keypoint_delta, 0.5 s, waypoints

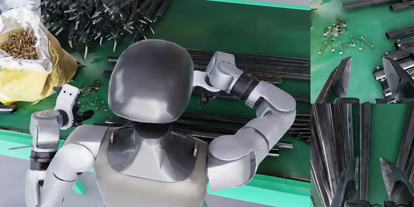R 136 637 469, -17 98 5, 13 -2 99, 31. L -220 640 449, 35 63 69, 90 -3 -44, 44. Camera 715, -1 81 59, 100 1 0

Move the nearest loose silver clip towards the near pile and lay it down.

R500500500500500496501500505 L526519528475533478480532469
